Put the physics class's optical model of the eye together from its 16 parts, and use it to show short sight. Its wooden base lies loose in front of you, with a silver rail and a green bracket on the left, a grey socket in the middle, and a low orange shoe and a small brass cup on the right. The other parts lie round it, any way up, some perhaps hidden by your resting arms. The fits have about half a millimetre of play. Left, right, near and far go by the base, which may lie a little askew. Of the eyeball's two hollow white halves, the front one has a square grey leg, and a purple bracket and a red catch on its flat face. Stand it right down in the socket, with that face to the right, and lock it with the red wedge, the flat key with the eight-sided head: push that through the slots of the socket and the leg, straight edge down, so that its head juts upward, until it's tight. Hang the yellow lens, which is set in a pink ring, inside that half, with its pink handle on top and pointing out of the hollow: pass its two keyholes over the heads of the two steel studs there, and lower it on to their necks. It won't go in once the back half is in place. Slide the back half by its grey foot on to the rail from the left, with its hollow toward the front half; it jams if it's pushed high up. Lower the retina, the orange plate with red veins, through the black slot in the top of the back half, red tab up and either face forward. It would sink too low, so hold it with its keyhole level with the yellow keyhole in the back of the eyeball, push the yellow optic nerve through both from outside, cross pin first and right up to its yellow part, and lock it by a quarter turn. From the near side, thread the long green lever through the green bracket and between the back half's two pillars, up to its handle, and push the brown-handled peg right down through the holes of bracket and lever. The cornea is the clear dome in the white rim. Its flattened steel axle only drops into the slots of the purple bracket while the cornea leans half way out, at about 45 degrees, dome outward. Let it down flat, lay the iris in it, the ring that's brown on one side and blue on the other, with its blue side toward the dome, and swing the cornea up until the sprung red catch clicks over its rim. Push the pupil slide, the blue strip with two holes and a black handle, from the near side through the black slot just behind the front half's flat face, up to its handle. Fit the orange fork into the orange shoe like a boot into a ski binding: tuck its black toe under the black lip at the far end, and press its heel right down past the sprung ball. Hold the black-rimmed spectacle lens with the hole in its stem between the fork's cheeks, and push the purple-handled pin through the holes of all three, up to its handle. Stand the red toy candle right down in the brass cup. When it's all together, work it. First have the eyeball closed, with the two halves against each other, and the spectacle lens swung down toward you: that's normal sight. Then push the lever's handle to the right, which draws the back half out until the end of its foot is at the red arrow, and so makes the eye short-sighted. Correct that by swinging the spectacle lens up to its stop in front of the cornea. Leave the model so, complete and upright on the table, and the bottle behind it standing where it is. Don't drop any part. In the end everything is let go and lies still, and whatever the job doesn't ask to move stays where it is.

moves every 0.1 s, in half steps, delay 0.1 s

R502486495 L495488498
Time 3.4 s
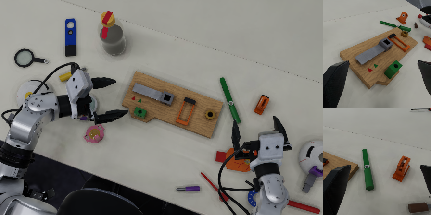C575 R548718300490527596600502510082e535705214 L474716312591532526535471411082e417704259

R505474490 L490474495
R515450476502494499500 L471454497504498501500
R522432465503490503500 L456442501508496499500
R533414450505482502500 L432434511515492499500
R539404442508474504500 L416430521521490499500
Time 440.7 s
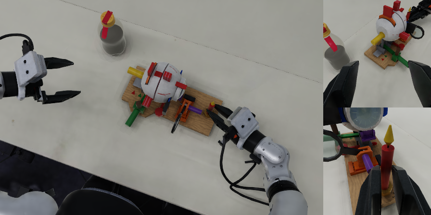C575 R524721307429525566569500573011e551681243 L454692315587543524527498404058e404656262

R499510498
R499508498
R497508499
R497506499
R497506499
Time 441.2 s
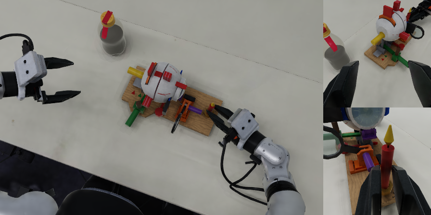C575 R524721307428523566568499574011e550682243 L454692315587543524527498404058e404656262

R499508498
R499508498
R499508498
R497506499
R497506499498498501514 L521518493498496507500
R499506498498500501513 L541538484498494511500
R506504492498500501511 L558552473495494515500
R517492488 L562556472495494515500
R518490485 L563560469493494517500
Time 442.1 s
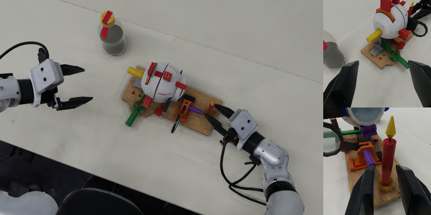C575 R525723306429524567569500573023e550683242 L462699312583549527532498405058e404656263

R509490490 L541542477494496513500
R512488487 L541540477494496513464
R519486481 L546544480496494514465
R525484474502500499500 L562554472495496515477
R515486482 L541536479498498511495
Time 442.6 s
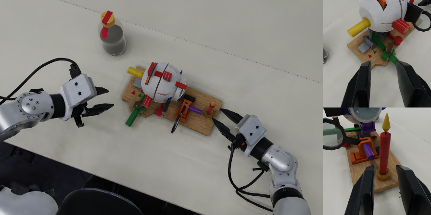C575 R529722303430525567569500573023e553680239 L472710308576559528536498407024e406660269

R515480476496500495521 L540536480496496512476
R516476467493500492521 L545542478496494514477
R522474454487502488512 L561554468493494515489
R503486465491498493500 L537538479496496512500
R505482460488498491514 L536536483498496511500
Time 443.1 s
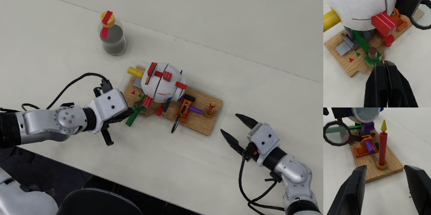C575 R534716296433532567571500571045e556670231 L483719303568567529541498409000e414668280

R511474452485500488514 L542542487498494511500
R521468446482502485509 L555548481496496512500
R510472445480500486500 L536540494500494511500
R507478449483500487500 L522530501500496506500e528532513
R511480452485502488500 L516522503e517526507
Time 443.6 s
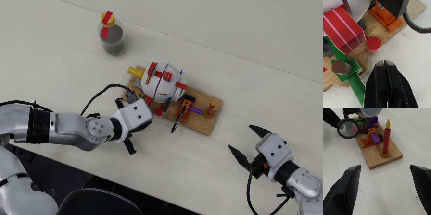C575 R540709287440545566574500568057e557660224 L491728300563572529544498410000e421674285

R506486462486500490500 L517512505
R502492476491498493500 L515502505
R501492478492498494500 L510498503
R502490480494498496500 L508496499
R505488483496500495500 L508496497
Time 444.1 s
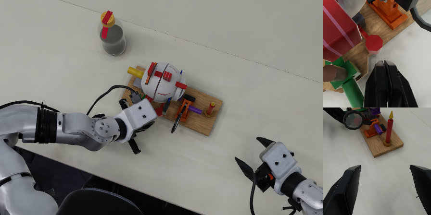C575 R542707281444553563575501566057e556654217 L492730301562572530545498411000e423677286

R502490487496498495500 L508494497
R504490486496498495500 L507494495
R504490486496498495500 L507494495
R504490486496498495500 L505496496
R501492491 L502498499
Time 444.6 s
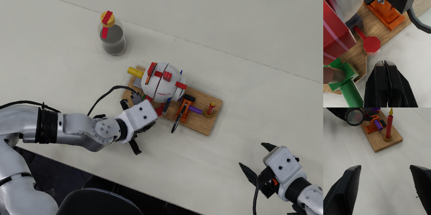C575 R543705278446557562576501565057e554652214 L493730301563572530544499410000e424677286

R500496494 L502498499
hold
hold
hold
hold
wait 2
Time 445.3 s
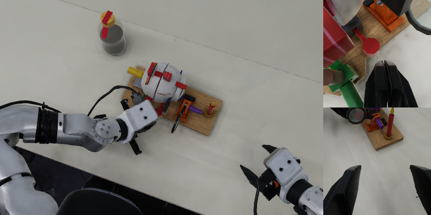C575 R543704277446558561575501566057e554651213 L493729301563571530543499410000e424677286

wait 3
L501500504
L503498508
L505498513501500502500
L503498516
L503500516
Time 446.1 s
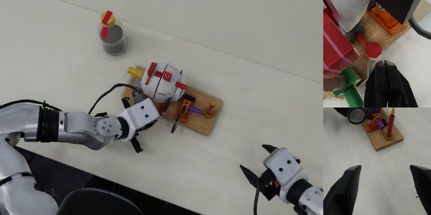C575 R543704277446558561575500566057e554651213 L494729303563571530543500410000e425677287

L502502516501498502500
L503502516
L502500516
L501498515
L500496513
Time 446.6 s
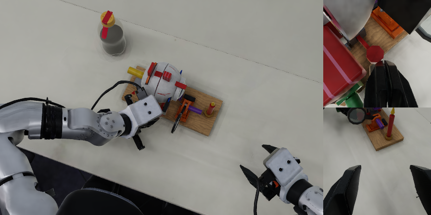C575 R543704277446558561575500566057e554651213 L495729303563572528542499409000e426676287

L500496511
L500496511
L500496511
L500494511
L499496509
L500500500500500500500
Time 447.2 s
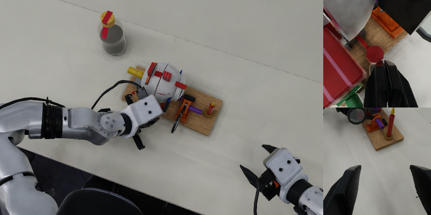C575 R543704277446558561575500566057e554651213 L495729303563573528542499409000e424676287

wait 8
L491494493
L484488484
L469478477504492494500
L463474466506488492500
L458470458507484485514
L460466459510480481510
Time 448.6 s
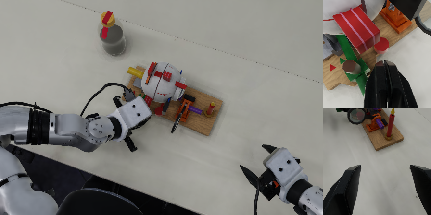C575 R543704277446558561575500566057e554651213 L488724302563568539551502414002e419675283

L458472464512478479519
L460480463514478478512
L460498465514478478512
L467508465512482481505
L475512471509488484500
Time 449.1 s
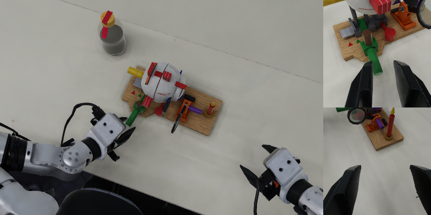C575 R543704277446558561575500566057e554651213 L478721297562551560569502427025e410677274

L478514478507490489500
L481520483506490492500
L486524484504492492500
L493518481501496496500
L499516485
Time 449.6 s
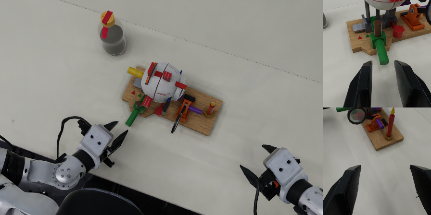C575 R543704277446558561575500566057e554651213 L474723297560542568575502434025e408681271

L504518488494504500500
L507522491494504500500
L508522493494502500500
L509518490492502503500
L504516486492504503500
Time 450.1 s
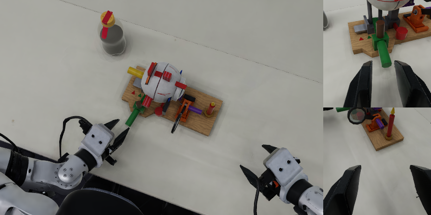C575 R543704277446558561575500566057e554651213 L476724299560541569576501434025e409683271

L500516483493504505500
L500514481492504503500
L500514481492504503500
L500514481492504503500
L500512483494504502500
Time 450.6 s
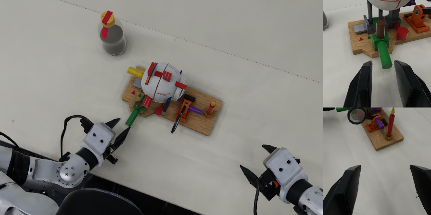C575 R543704277446558561575500566057e554651213 L476725298559542568575501434025e410683272

L500508487
L502504493
L501500496
hold
hold
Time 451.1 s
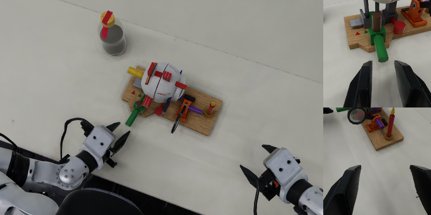C575 R543704277446558561575500566057e554651213 L476726297560543567574500433025e410684271

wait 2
L502502506
L505504509
L507506514
L508506516
L507504514500500500500
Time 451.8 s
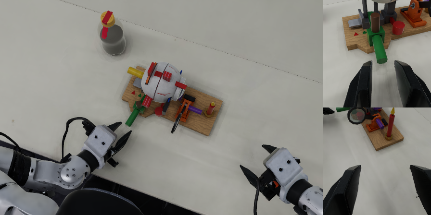C575 R543704277446558561575500566057e554651213 L477727298560543567574500433025e410684272

L507504514
L508504516
L507504514499500498500
L507504514
L508504516
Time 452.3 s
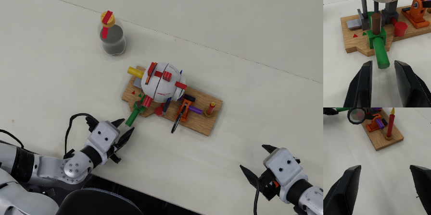C575 R543704277446558561575500566057e554651213 L478728300561544566574499432025e411685273

L507502514
L499500515
L493500515
L489498517
L486498515
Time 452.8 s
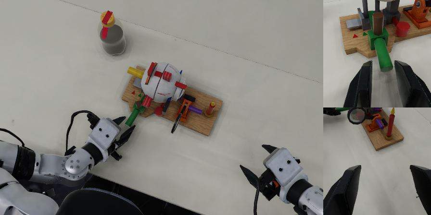C575 R543704277446558561575500566057e554651213 L478729301562544566573499432025e411685273

L489498512
L493500509
L494500508
L494500508
L494500508
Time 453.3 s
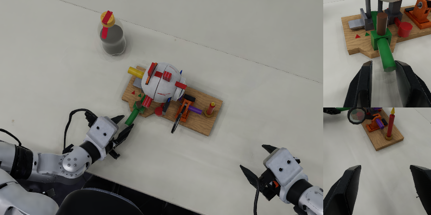C575 R543704277446558561575500566057e554651213 L478729302563543565573498431025e411684273

L494500508
L494500508
L494500508
L500500500500500500500
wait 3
L502500495
L506498492
L509498488500498500500
L511498483
L513498483
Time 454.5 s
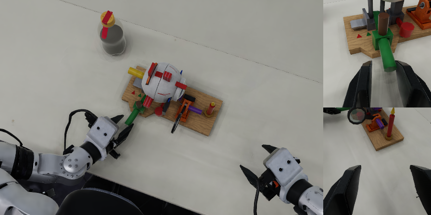C575 R543704277446558561575500566057e554651213 L477729302560543568575499434026e411685273

L517498481500504500500
L522498478
L521498480
L521498482499506498500
L524498483499506496500
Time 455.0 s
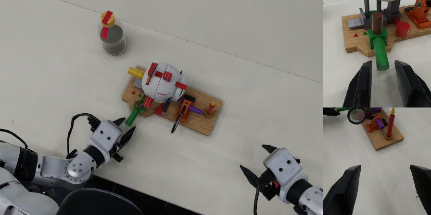C575 R543704277446558561575500566057e554651213 L479729300559544568576500435026e413687273

L524498483499506496500
L522498484499506496500
L523498481499506496500
L521496482499508496500
L518496485499508496500
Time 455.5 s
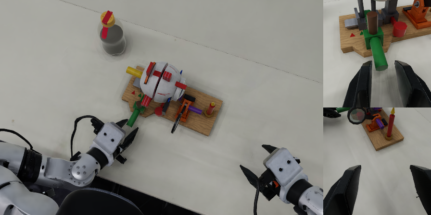C575 R543704277446558561575500566057e554651213 L481729299558544569576500435026e414688274

L514496486499508496500
L514496486499508496500
L514496486499508496500
L514496486499508496500
L511496490499506498500
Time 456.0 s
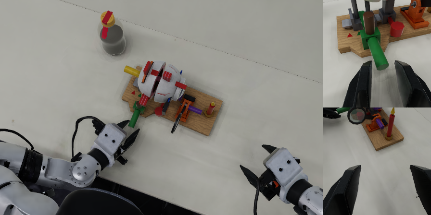C575 R543704277446558561575500566057e554651213 L481729298559544568575500434026e414689274

L508498493
L507498495
L505498496
L503498497
hold
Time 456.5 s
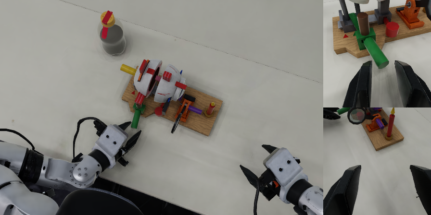C575 R543704277446558561575500566057e554652213 L482729298560544567575500433026e413688273

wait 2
R477512508502510499500 L493494492
R457522515503520501500 L483488483
R436534518503528503500 L469482483499502498500
R430540518501530504500 L458482489500504500500
R432538518501528504500 L454484497
R432538518501528502466 L448480508501510502518
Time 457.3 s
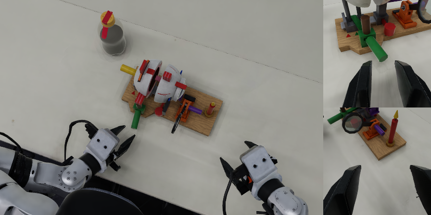C575 R531710282457554572586500551057e555654216 L477724294564543564571498430026e409681271

R432538518503530501466 L437476520501518502518
R435536514503528501478 L430476529501518504511
R437534514503528501473 L431476533499520503515
R436532518504530501477 L428474536499520503514
R438530516503528501489 L425474541499518503508
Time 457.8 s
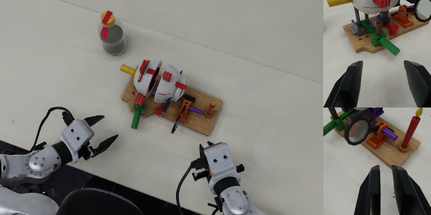C575 R515720287475553581596501529000e556667229 L464718298576543549554498416056e403665265

R447526519504526501500 L427474540501516502500
R459520521506524498500e474576547 L430474542503514503500
R466518523506520498500e471568538 L432476541503510503500
R478514521505516496500 L439478538503506503500
R486504515505510496500 L452486534
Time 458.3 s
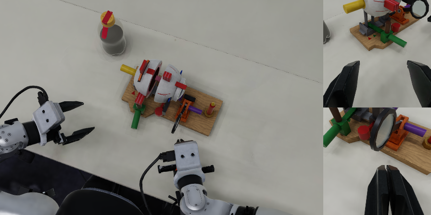C575 R506725290487552585599501515000e552681239 L455713301584542535541496409056e403659262

R489504512 L456488532504498505500
R491504512 L460488531504498505500
R491504512 L459486534506496506500
R493504511 L460488531506496504500
R491504510501500502500 L462488530506494504500
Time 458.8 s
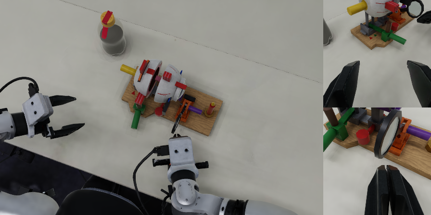C575 R506726293491551586599499511000e550684242 L452712303586542529534495406056e403658262

R489502510 L463488532506494504500
R491502510 L466486529506494504500
R492502507 L468488528506494504500
R491498503 L473492526505492502500
R492496501 L475492526506490504500
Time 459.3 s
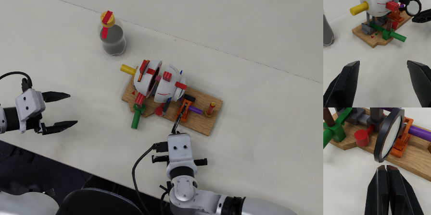C575 R505727294492551586599499510000e549685243 L449710304587542526531495405056e403658262

R492496501 L479494524505488502500
R492496501 L481494524506488504500
R492496501 L479494524506488504500
R494496500 L483496519503492503500
R496496501 L487498511503494501500
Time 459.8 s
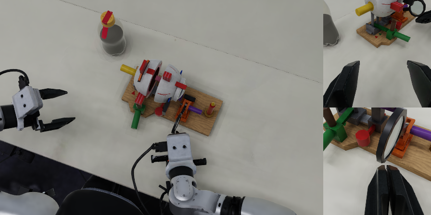C575 R505727294491551586599499511000e548686243 L447710307585543530535497406056e403658262

R496496501 L493498505
hold
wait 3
R502500499
R502500499503498503500
R503492501
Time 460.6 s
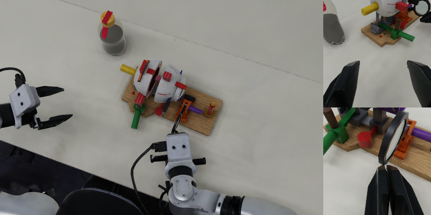C575 R504727295489550586599501512000e549684243 L446710307585543531535498407056e403658262

R506484504
R506472504
R505462507
R505460507
R505460509
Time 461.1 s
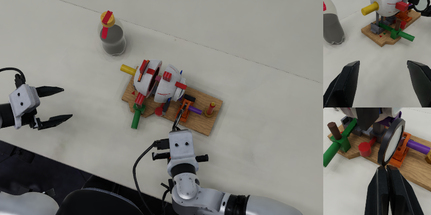C575 R505720296488548587599501513000e550681244 L446710307585543531535498407056e403658262

R507462514
R510462518
R512468521
R512472523
R510482522
